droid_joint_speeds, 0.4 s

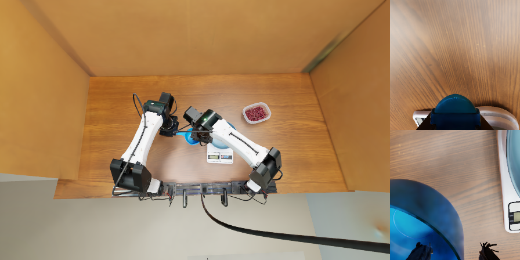R joints 46 105 96 -78 -3 62, 244 15 165, 2 9 -100, -25 -96 -9, 33. L joints -14 95 84 -79 12 -90, 279 146 169, -6 -19 -98, 97 -24 -1, 23. Camera 36 43 898, 33 0 -95, -2 -100 -1

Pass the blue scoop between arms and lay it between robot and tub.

[0.00, 0.02, 0.02, -0.02, 0.00, 0.00, 0.82, 0.00, 0.00, 0.00, 0.00, 0.00, 0.00, 0.80]
